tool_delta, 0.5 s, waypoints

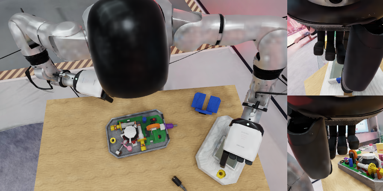R -95 621 298, 58 80 17, 81 -54 -24, 24, tips 5 96 210, -10 165 199, -14 78 131, -32 80 122, -51 87 115. L 308 648 61, -1 100 5, 59 -3 81, 84, tips -47 -63 182, -70 -205 179, -50 -79 119, -66 -79 108, -83 -84 96. Camera 895, 0 92 40, 100 0 0

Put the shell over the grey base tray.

R500500500500500500506t500501500i500500500m500500500r500500500 L496492480503496500477t500500500i500500500r500500500l500500500
